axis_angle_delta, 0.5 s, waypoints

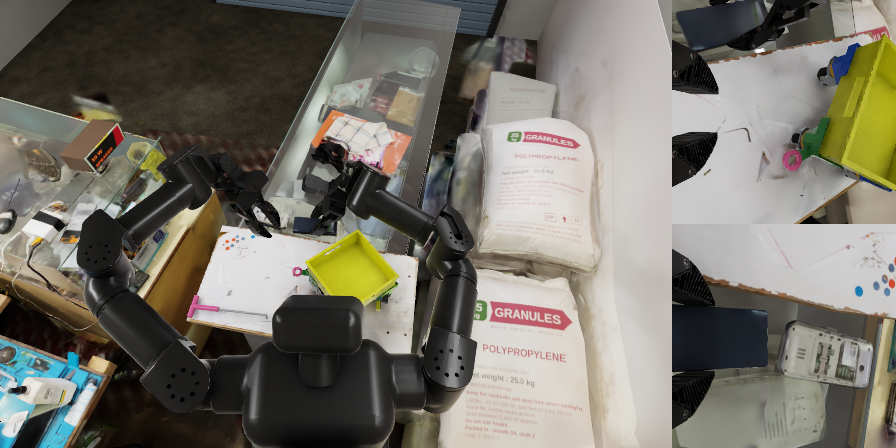R 548 23 4, 3 48 -87, 100 -9 -2, 58. L 453 141 130, -28 -50 -82, -87 49 0, 34. Camera -159 -7 1091, 55 -3 -84, -2 -100 3

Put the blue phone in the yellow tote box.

right position: -0.6 -0.3 4.5; rotation: 0.11 0.99 -0.03 0.3; gripper: 1.7
left position: 0.8 0.2 -0.5; rotation: 0.91 -0.38 0.19 2.3; gripper: 4.6
